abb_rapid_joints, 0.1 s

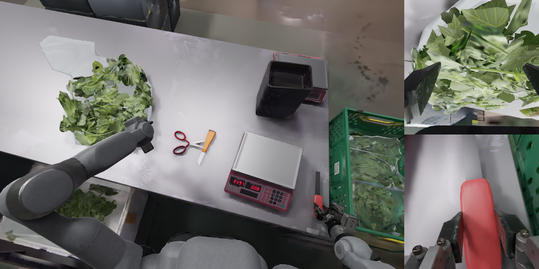R joints -39 -43 -41 133 109 4 6, 308 -475 42, 62 -6 -78, -11 -99 0, 36. L joints -90 -57 138 -107 -1 3 47, 545 420 161, 46 41 -79, -67 74 0, 88. Camera 103 37 1076, 43 5 -90, 12 -99 0
T_ROB_R: MoveAbsJ [-38.9,-42.9,-40.9,133.2,108.8,4.4,6.3], vmax, fine, tool0;
T_ROB_R: g_MoveTo 36.1;
T_ROB_L: MoveAbsJ [-90.1,-56.9,137.5,-107.4,-1.3,3.2,46.9], vmax, fine, tool0;
T_ROB_L: g_MoveTo 87.6;

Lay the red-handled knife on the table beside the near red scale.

T_ROB_R: MoveAbsJ [-39.5,-41.3,-42.4,133.0,107.5,5.9,7.2], vmax, fine, tool0;
T_ROB_R: g_MoveTo 0.0;
T_ROB_L: g_MoveTo 88.2;
